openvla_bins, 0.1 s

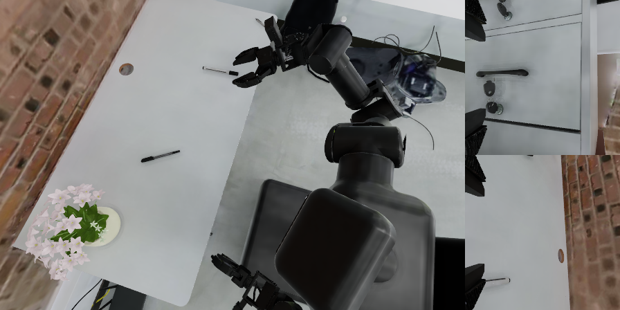R -7 -293 794, -91 17 38, 3 -89 46, 82. L -78 388 867, -82 -47 33, -17 -35 -92, 82. Camera 778, 0 -29 -96

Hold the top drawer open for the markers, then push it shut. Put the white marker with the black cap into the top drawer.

123 120 139 131 147 127 255 128 128 128 128 128 128 255
